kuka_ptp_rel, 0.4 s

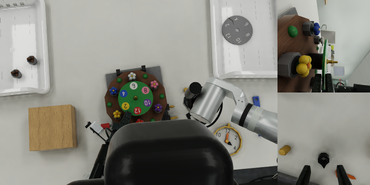R joints -41 -48 57 -95 -43 69 25, 268 -198 45, 0 0 -100, -85 -52 0, 45. L joints 3 12 -37 -76 23 -35 24, 256 36 111, 90 -41 -13, 12 -6 99, 4. Camera 134 10 1181, 18 -1 -98, -7 -100 0

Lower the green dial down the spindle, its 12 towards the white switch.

R: GRIP(46.4)
L: PTP_REL {A1 -1.84, A2 0.37, A3 -1.68, A4 2.82, A5 3.05, A6 -2.14, A7 1.27}
L: GRIP(0.0)
